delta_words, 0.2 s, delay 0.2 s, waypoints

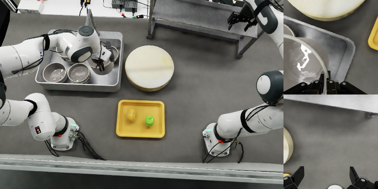R 553 782 690, -1 99 -11, 100 0 -9, 89. L -240 983 552, 1 100 1, 31 1 -95, 9. Camera 1220, 1 94 35, 100 -1 0

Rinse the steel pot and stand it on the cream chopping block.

L left 52 up 18 away 45 tipaway 2 cw 6 tipleft 2 close 8
